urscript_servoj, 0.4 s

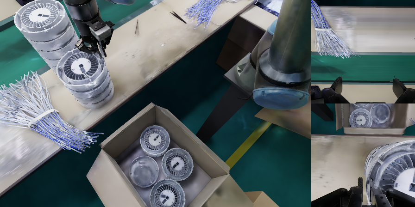R joints 119 -71 109 -127 -91 29, 417 -83 176, 0 0 -100, 0 100 0, 12. L joints 73 -127 113 -104 -83 -14, 373 520 528, 49 0 -87, 0 100 0, 88. Camera -39 80 691, 32 -30 -90, -68 -74 1
servoj([2.0711, -1.2459, 1.8939, -2.2235, -1.5821, 0.5114]) # right
rq_move(220) # right
servoj([1.2731, -2.2141, 1.9672, -1.8235, -1.4442, -0.2515]) # left
rq_move(0) # left

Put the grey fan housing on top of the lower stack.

servoj([2.0700, -1.3005, 1.8592, -2.1341, -1.5821, 0.5114]) # right
rq_move(207) # right
